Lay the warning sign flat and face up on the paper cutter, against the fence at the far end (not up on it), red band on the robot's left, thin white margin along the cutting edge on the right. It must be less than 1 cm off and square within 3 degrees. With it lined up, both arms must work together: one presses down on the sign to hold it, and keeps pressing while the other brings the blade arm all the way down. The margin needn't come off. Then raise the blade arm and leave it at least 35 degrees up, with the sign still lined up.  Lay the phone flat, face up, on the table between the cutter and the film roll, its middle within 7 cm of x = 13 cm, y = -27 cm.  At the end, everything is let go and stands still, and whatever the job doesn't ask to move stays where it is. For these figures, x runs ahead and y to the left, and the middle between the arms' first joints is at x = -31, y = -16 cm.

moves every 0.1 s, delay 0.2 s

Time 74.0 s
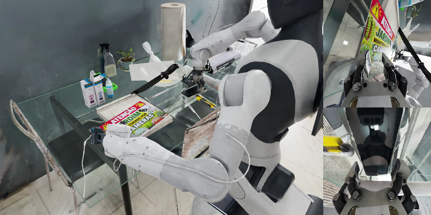C535 R554681556498600497436501577093e621575542 L460662439490555583510418556031e532623345

R496464495500501501500 L477500495498513504506
R495469495500501502500 L483501497498510503500
R492471489500506507500 L481499497498510503505
R490471482499512510500 L480499497499513504505
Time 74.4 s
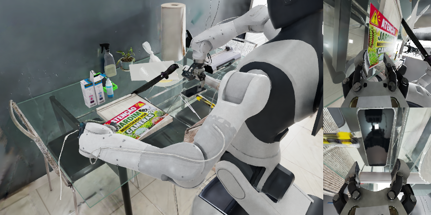C535 R554669555498600498437500577093e623568540 L453662437505557582527420554039e518617352

R492478485498509508500 L482498498499509503500e477490524
R491480484499508508494e516491501 L490497502e487487509
R489477479498511510494 L497500499
R489479480498508509500
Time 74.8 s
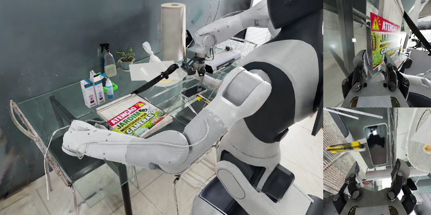C535 R550660550487599498448495585093e629561539 L447662435514559580537422551044e509615360

R489479482499509509500
R488477479498512510500
R490479481499508509500 Le497489497
R490479482499508509494 Le496487497
